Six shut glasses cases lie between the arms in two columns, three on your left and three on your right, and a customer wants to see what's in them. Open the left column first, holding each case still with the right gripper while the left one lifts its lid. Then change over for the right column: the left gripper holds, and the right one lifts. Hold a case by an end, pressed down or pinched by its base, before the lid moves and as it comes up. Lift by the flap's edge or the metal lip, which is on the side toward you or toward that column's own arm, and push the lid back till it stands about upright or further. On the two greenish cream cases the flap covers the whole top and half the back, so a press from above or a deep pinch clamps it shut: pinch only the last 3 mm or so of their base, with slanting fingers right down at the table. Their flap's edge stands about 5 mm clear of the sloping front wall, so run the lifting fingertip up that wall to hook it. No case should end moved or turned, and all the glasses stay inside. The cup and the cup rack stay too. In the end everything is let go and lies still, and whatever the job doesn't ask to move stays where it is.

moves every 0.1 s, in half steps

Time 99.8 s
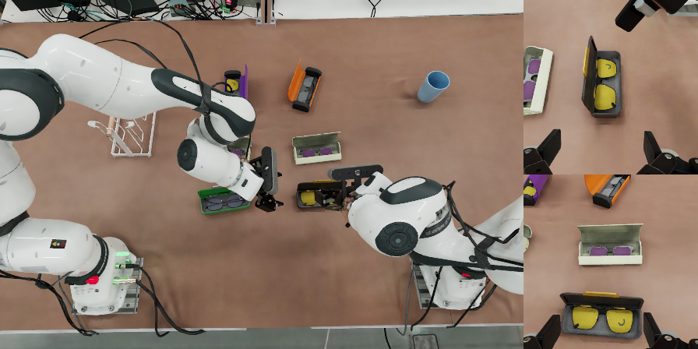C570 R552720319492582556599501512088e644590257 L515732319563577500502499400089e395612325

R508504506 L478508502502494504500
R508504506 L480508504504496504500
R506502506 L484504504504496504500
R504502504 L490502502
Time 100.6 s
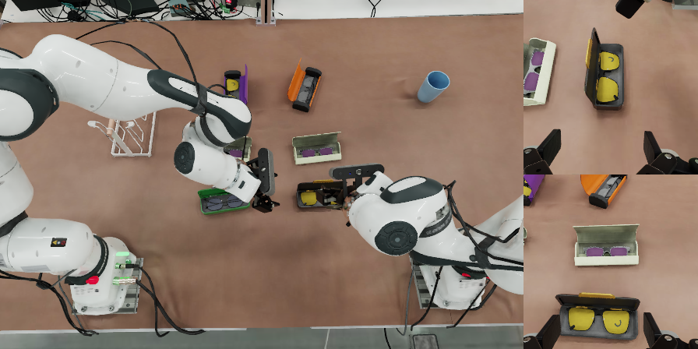C570 R553720319494582557599500511088e644590257 L512733319562579503504500400089e394611324

hold
hold
hold
hold
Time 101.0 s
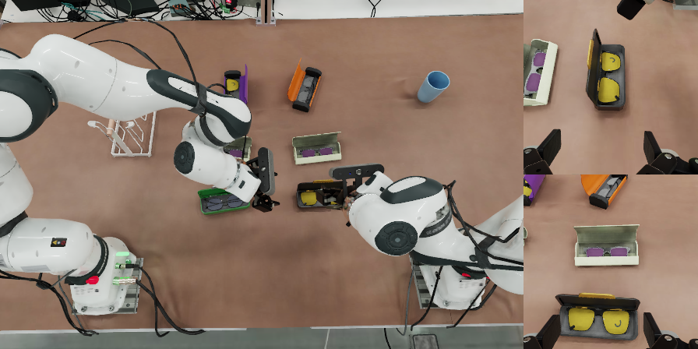C570 R553720319494582557599499511088e644590257 L512733320561579503504501400089e394610323

hold
hold
hold
hold
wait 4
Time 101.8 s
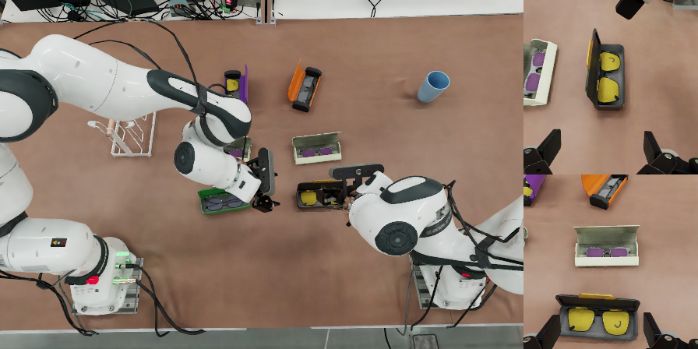C570 R553720319494582557599499512088e644590257 L512733319561579503504501400089e394610323

hold
hold
hold
hold
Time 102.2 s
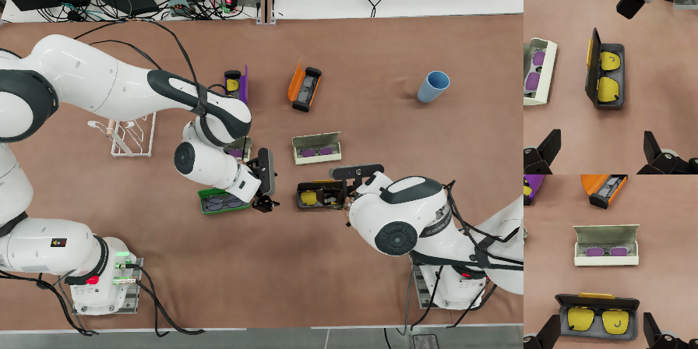C570 R553720319494582557599499512088e644590257 L512733319561579503504501400089e394610323

hold
hold
hold
hold
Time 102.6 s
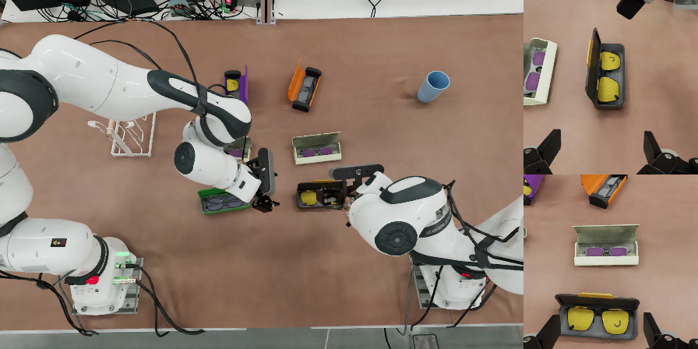C570 R553720319494582557599499512088e644590257 L512733319561579503504501400089e394610323

done
